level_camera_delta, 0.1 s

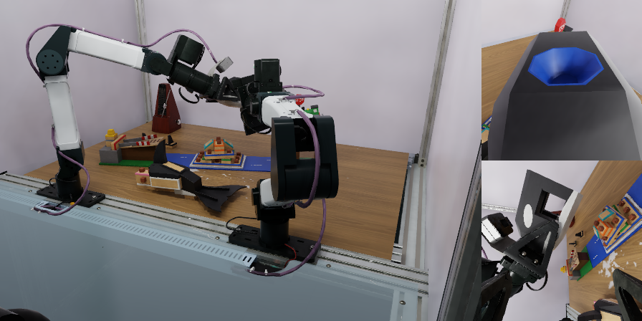R 9 248 1028, -31 21 93, 25 96 -13, 88. L -21 257 1146, 87 45 21, 36 -27 -89, 63. Camera 503, 0 37 93, 100 0 0

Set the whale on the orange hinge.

R473530479515467467501 L501497500501500499487
